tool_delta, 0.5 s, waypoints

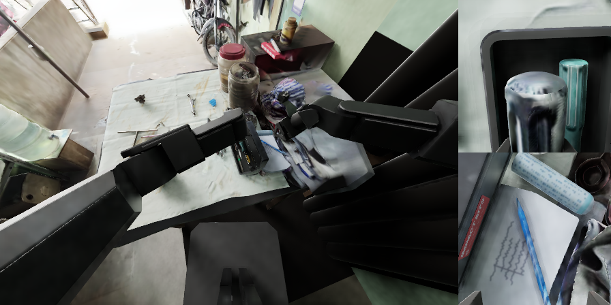R 193 428 340, -25 91 34, 81 0 58, 56. L 26 529 361, 8 99 14, 97 -11 22, 24. Base. Camera 580, -1 87 50, 100 1 0

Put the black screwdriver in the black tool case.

R501499500501499501501 L499498519500500500476 B500500501
